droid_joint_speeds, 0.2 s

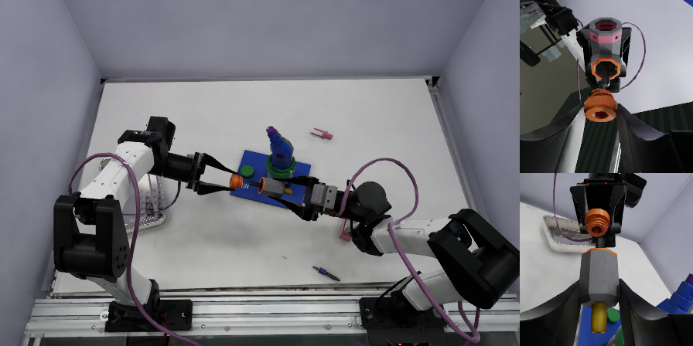R joints 37 82 22 74 -42 -22, 233 0 216, 17 97 17, 84 -24 49, 38. L joints -7 91 66 -59 71 -64, 246 104 234, -9 -95 -31, 84 -24 48, 34. Camera -155 47 969, 50 -1 -87, -1 -100 1

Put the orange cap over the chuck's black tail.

[0.00, 0.00, 0.00, 0.00, 0.00, 0.00, 1.00, 0.00, -0.01, -0.02, 0.03, 0.00, -0.02, 1.00]
